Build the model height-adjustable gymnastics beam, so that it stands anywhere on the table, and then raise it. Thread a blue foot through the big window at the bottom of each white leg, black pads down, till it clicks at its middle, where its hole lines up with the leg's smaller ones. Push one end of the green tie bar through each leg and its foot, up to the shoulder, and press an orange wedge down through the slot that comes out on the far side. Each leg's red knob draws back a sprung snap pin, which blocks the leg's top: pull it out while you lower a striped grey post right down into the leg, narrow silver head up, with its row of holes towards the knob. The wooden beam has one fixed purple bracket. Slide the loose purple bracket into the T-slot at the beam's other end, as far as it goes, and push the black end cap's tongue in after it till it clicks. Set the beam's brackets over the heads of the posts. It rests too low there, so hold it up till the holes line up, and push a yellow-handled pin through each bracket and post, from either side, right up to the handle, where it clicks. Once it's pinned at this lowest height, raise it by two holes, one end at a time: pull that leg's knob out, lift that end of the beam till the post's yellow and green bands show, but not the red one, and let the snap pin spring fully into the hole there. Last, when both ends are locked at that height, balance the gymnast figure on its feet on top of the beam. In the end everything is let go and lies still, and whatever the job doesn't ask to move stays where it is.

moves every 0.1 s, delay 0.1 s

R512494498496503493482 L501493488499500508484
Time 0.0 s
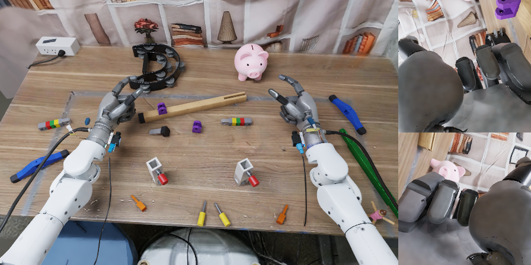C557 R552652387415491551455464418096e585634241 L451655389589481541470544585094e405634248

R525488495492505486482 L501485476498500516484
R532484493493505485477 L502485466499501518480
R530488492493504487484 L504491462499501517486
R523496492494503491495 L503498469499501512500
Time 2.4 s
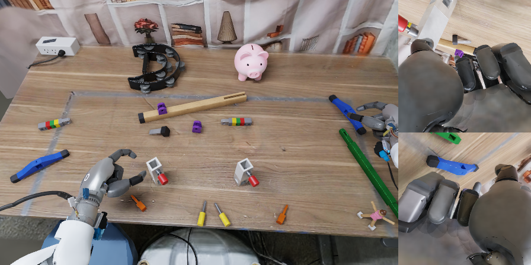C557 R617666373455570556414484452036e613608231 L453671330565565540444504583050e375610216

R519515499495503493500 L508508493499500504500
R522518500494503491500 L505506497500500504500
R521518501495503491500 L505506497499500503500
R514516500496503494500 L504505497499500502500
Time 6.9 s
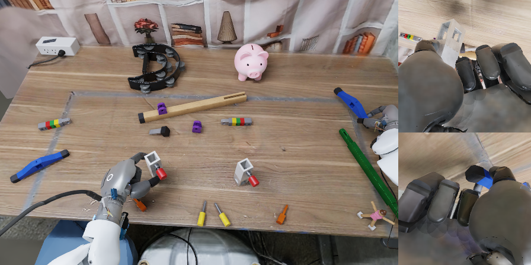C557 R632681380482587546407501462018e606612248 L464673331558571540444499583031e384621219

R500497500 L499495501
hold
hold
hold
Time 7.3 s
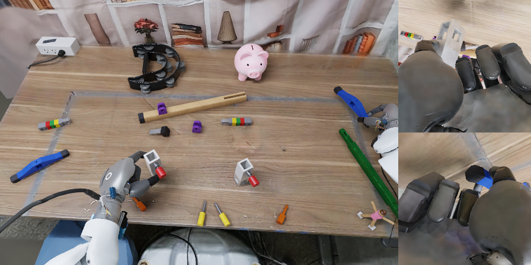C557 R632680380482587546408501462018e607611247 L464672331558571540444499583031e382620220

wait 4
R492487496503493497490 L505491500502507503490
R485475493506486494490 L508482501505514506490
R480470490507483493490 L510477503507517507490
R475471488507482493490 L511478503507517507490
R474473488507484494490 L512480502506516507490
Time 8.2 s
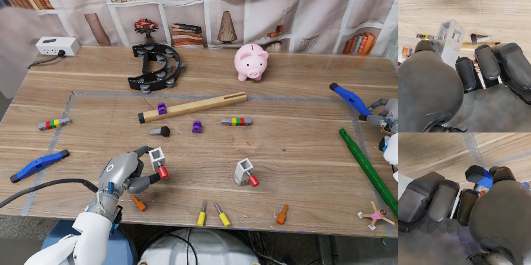C557 R626670377480585549417512446018e612605239 L468666330560573533462490592031e376612224

R474475488506485494490 L512482503506515506490
R480483491504489496490 L509487503505511504490
R481484490504489496490e505492485 L508489504504510505490e498494503
R477481488505487495490e505491483 L511488503505512506490e498496503
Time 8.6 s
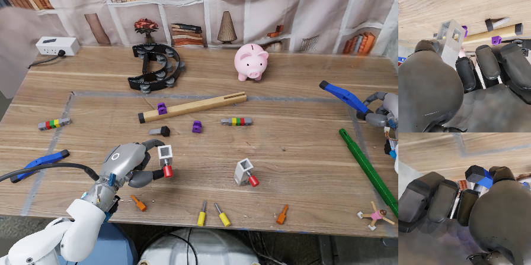C557 R617660373477583551430523432018e617597232 L473659330560575527482480596031e372604229

R481482490504490496490 L509488504505509504490
R481480491505490495490 L508490504504510505490
R475480488505488495490 L511489503504512505490
R477484488504489496490e501497486 L510489504505510505490e501502504
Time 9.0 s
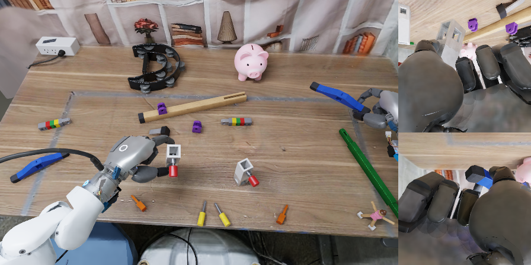C557 R608652369475581553444532424018e619592227 L478654330559578521499474596031e372602231

R477485488504489496490e500506483 L511491503504510505490e503507502
R477481487505489496490 L513489503504511504490
R478479491506489496490 L510488506505510504490
R476482490505489496490e499505487 L511489506505510505490
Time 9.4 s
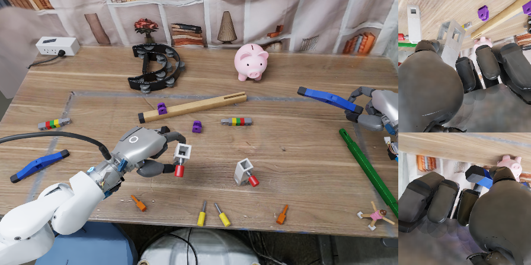C557 R598646365472580553460541418018e619590222 L483650330557580517517468593031e372603234

R474484487505488495490e498513484 L514491504505512505490e506510511
R477482489505490497490 L513491504504511504490e507512509
R476481490505490496490 L511490506504510504490
R473484488505488495490e497511491 L512488507505511505490
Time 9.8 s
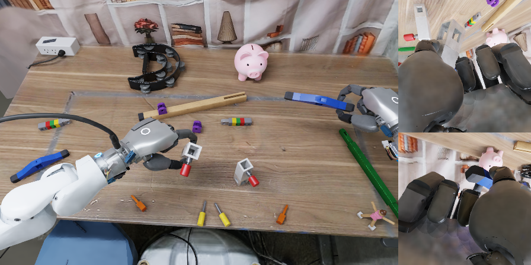C557 R588639360469578553477548416018e619591218 L489647330554583512535465587031e374606239

R475486489505489496490e496517491 L512490505505510504490
R476484491505490497490 L512491505505511504490
R472482490506488495490 L514492504505512505490
R475486490505489496490e498509499 L512492506504510504490
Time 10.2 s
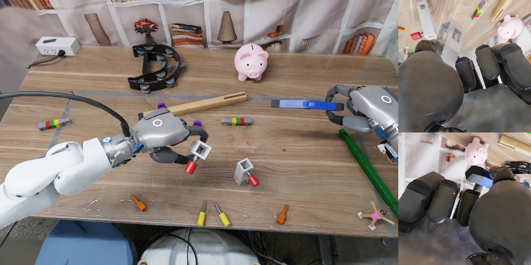C557 R577634356466578553495555416018e618595216 L495644331550586509552462577031e377607246

R475490489505489496490e496513500 L513492505504511504490
R472487490506487496490 L514492504505513505490
R476488492505489496490 L511492505504510504490
R477492492505490495490e498507506 L511492505504510504490
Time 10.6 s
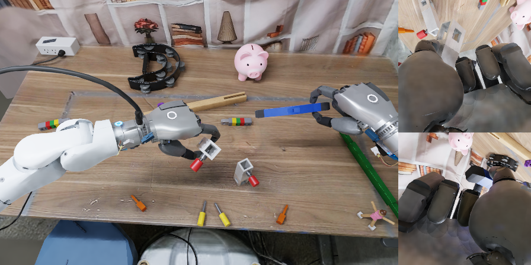C557 R565630351462576552513560421018e618596217 L500641331546589507566461564031e381609255

R475494491505489495490e497512507 L512493504504512505490
R476493492504489497490 L511492504504510504490
R481494495504491498490 L507494505504508504490
R485497496503493497490e497508508 L507496503503508503490
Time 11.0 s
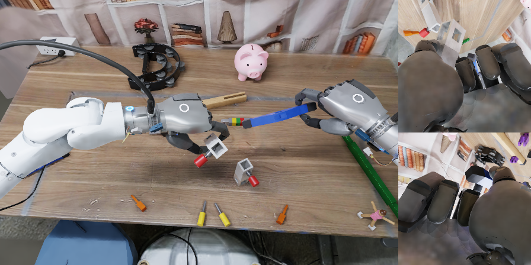C557 R556627348459576551529563428018e617598220 L504638331541591505578462551031e386609265

R487499496502494497490e496512506 L506496504503507503490
R489497498503495499490 L505497504502505502490
R492497499502496499490 L504498502501504502490
R494499499501497499490 L503499501501503502490
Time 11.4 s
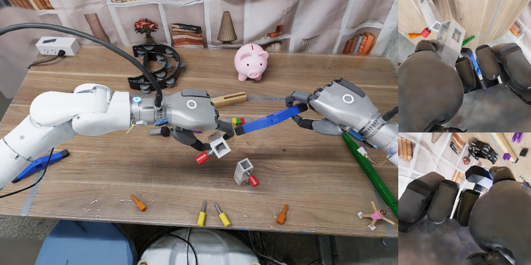C557 R550627346458576550538564433018e616600222 L506637332538592505583464542031e390607271

R497499500e497509502 L505497502502506502490
Re496511500 L507496502503509503490
R502498501 L507495503504510504490
R502497502 L505496503503507503490
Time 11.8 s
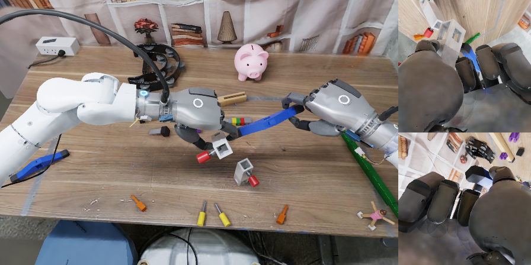C557 R549627346458576549540564435018e616602223 L508636331535594504589466531031e393606276

R501499501 L503497503501503502490
L501499502
hold
hold
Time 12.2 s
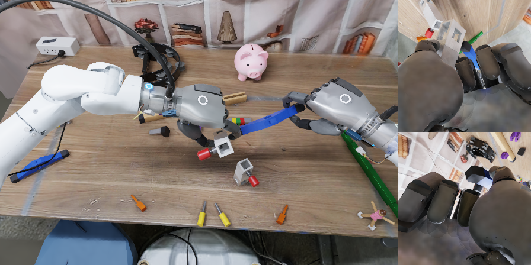C557 R549627346458576549540565435018e616602223 L509635332532595505591468526031e396604280

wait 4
R498501501500499501490
R496502501
R493503501499498501490
R492503501
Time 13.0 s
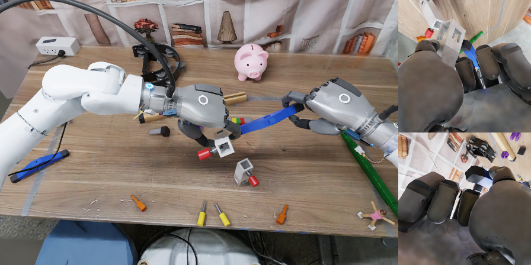C557 R548627347456576549539565435018e615603224 L509635332532594505591468526031e396604280

R492503500
R493503498
R492502497
R492503497e497507500
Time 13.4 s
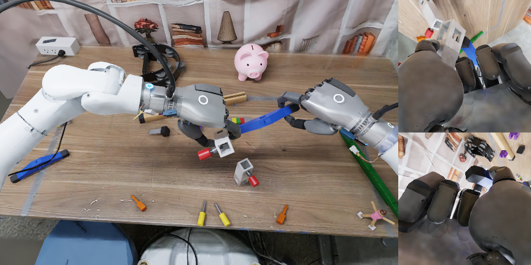C557 R546628347456576548540565435018e615604225 L509635332532594505591468526031e396604280

R491504496
R491502496
R492501497
R491502497
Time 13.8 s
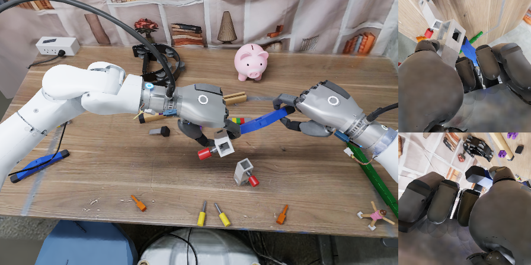C557 R544629346456576548540565435018e614606224 L509635332532595505591468527031e396604280

R492502497
R491502496
R491503496
R491503496
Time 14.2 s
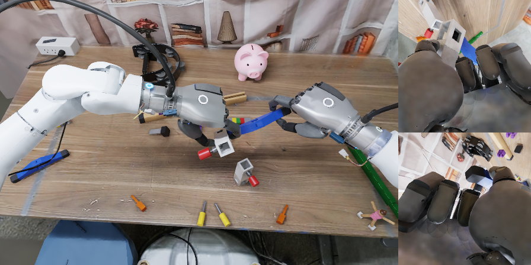C557 R542630346456576548540565435018e614607224 L509635332532595505591468527031e396604280

R492503497
R491503497
R492502497
R492502496
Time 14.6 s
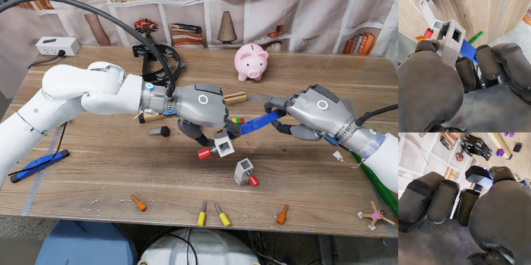C557 R539631345456576548540565435018e613608224 L509635332532595505591468527031e396604280

R491503497
R491503497
R492503497
R492502497
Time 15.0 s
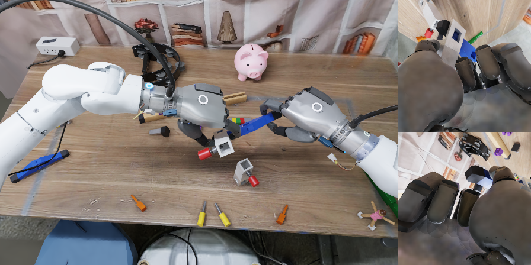C557 R537632345456576548539565435018e612609224 L509635332532595505591468527031e396604280

R492502497
R492503498
R491504498
R492504498
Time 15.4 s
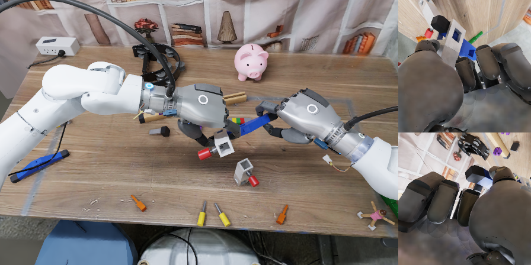C557 R534633344456576548539565435018e612610223 L509635332532595505591468527031e396604280

R492503498
R492503498
R492503498
R492503498
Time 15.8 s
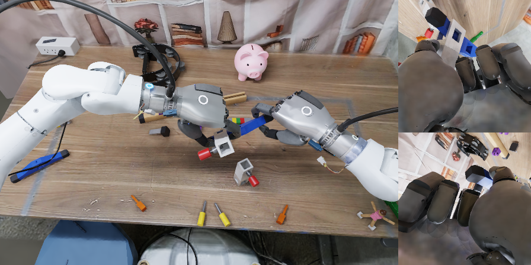C557 R532635344456576548539565435018e611611224 L509635332532595505591468526031e396604280

R491503498
R492502498
R492502497
R491502497
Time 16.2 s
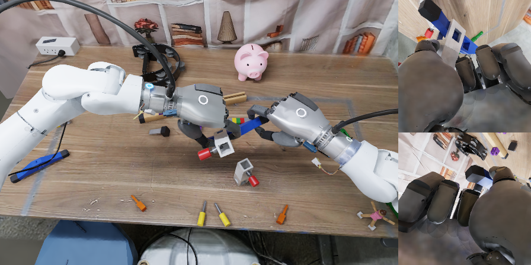C557 R530636344456576548539565435018e610613224 L509635332532595505591468526031e396604280

R492502497
R492502497
R492502497
R492502497
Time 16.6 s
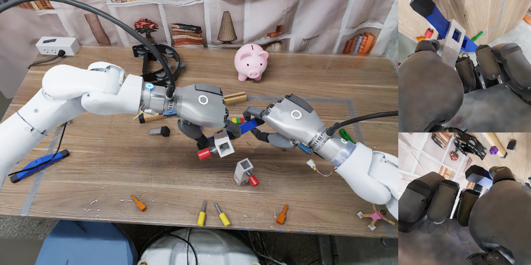C557 R527637344456576548540565435018e610614224 L509635332532595505591468527031e396604280

R492502497
R491502497
R491501496
R491501496
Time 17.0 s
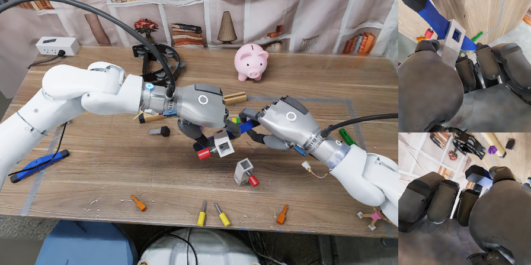C557 R525638343456576548540565435018e609615223 L509635332532595505591468527031e396604280

R491502496
R492501496
R495500497
R496500497
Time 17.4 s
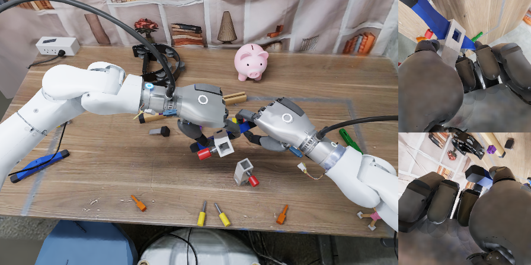C557 R523638343456576548539565435018e608616223 L509635332532595505591468527031e396604280

R496500497
R496500497
R496500497
R497500497
R497500498
R498500498
R498500498
R498499498
R501499499
R503498500
R504498501500499500517
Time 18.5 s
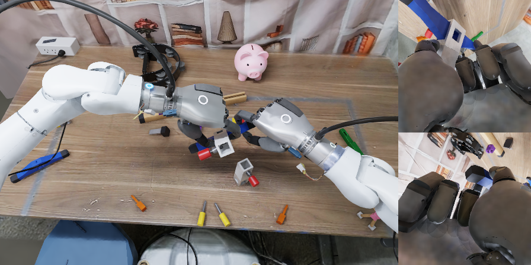C557 R522638342456576548540565435018e608616223 L509635332533594505591467526031e396604280

R504499502500500500517 L499502501
R503500503500500500513 L499502502
R504501503 L499502502
R504501503 L499501501
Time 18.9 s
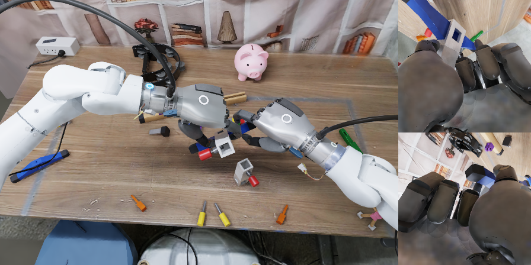C557 R522638341454575547540565435030e608615224 L509635332533594505591467526031e396604280

R504501503
R504501503
R503499501
R503497500
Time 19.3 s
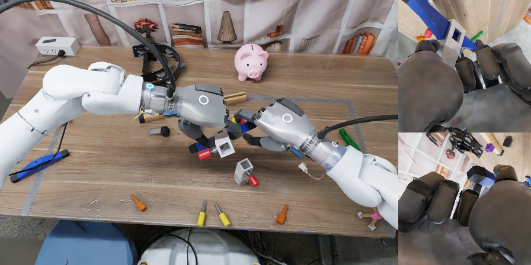C557 R523638342455576547540565435031e609615223 L509635332533594505591467526031e396604280

R508487492
R513478485
R511481487
R507489493
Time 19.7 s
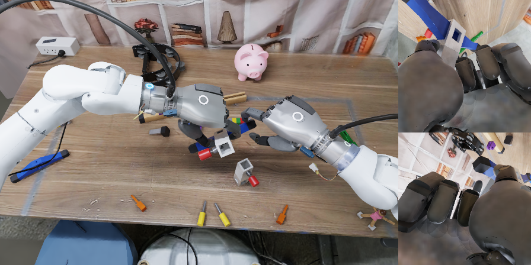C557 R527632339455576547540565435031e611611220 L509635332532594505591468527031e396604280

R502496496
R500499498
R499501498
R499501498
